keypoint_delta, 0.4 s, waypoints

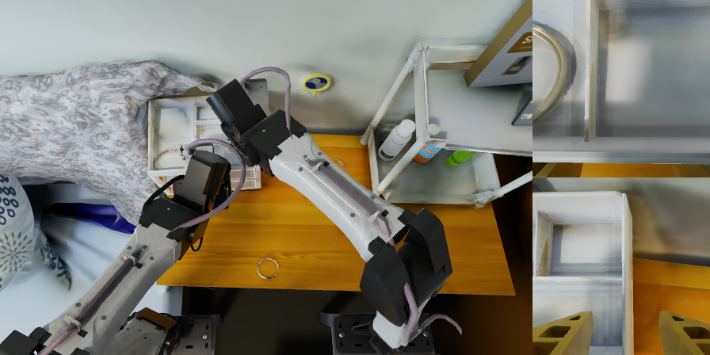R -27 638 341, -5 82 58, 100 0 8, 42. L -133 697 242, -6 81 58, 100 2 8, 54. Camera 807, 0 94 34, 100 0 0

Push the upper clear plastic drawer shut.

R500500500495500499504500500 L502496503506497503497498503
